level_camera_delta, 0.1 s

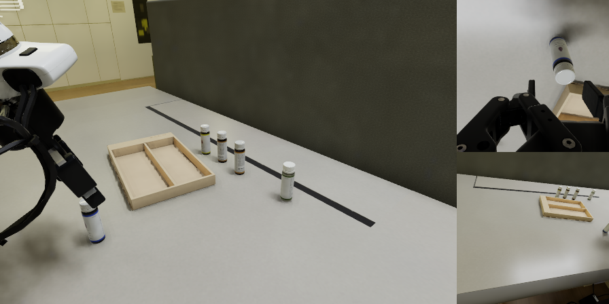R -213 238 350, 25 94 23, -68 0 74, 55. Camera 334, -1 44 90, 100 1 0

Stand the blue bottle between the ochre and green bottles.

R488490497496502504501
